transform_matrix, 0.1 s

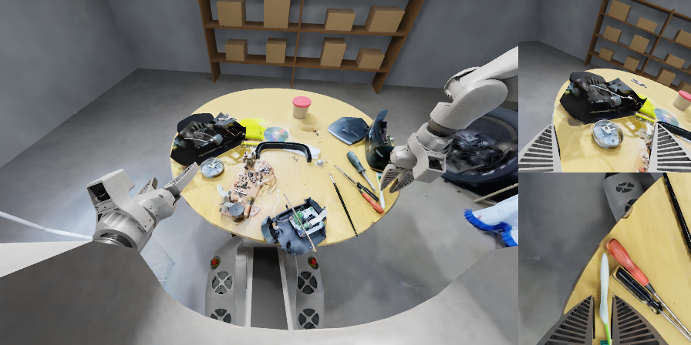R 258 -411 46, 0 0 -100, 29 96 1, 22. L 213 252 175, 93 -1 -38, 12 -94 33, 119. Base. Head 0 50. Camera -115 23 572, 64 0 -77, 0 -100 0
right matrix: -0.956 0.294 0.003 0.258 0.294 0.956 0.005 -0.411 -0.002 0.005 -1.000 0.046; gripper: 0.022
left matrix: 0.357 0.120 0.926 0.213 0.348 -0.938 -0.013 0.252 0.867 0.326 -0.377 0.175; gripper: 0.119
base: 0.000 0.000 0.000
head: 0.000 0.874

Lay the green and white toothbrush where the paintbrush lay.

right matrix: -0.956 0.293 -0.001 0.256 0.293 0.956 0.010 -0.409 0.004 0.009 -1.000 0.031; gripper: 0.023
left matrix: 0.358 0.120 0.926 0.213 0.348 -0.938 -0.013 0.252 0.867 0.326 -0.377 0.175
